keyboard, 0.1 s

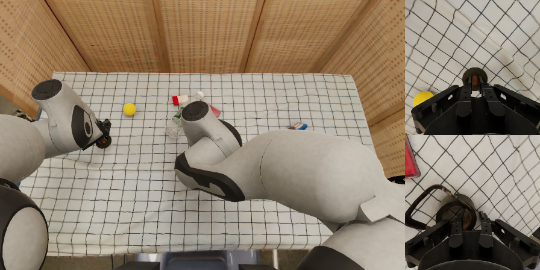R 40 808 219, 15 98 -14, 70 -21 -68, 33. L -361 787 306, 0 100 0, -79 0 -62, 13. Camera 858, 2 92 38, 100 -2 0

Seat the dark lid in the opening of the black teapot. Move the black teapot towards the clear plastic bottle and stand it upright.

R> r10 w2 z10 L> x13
